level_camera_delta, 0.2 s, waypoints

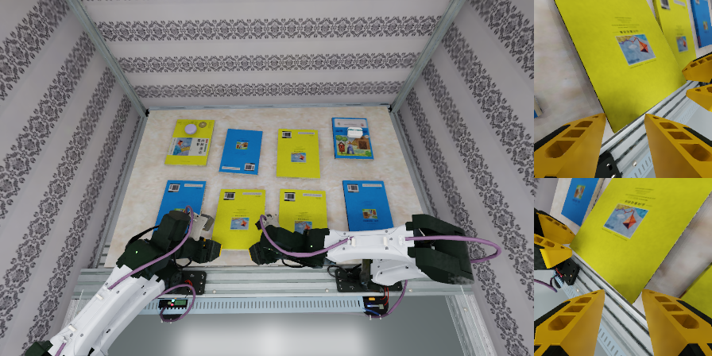R -31 780 189, -60 78 20, 75 46 47, 47. L -180 782 197, 56 79 24, 81 -46 -37, 47. Camera 848, -1 87 49, 100 1 0

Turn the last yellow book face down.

R461489507488504514491 L524508513496501491491
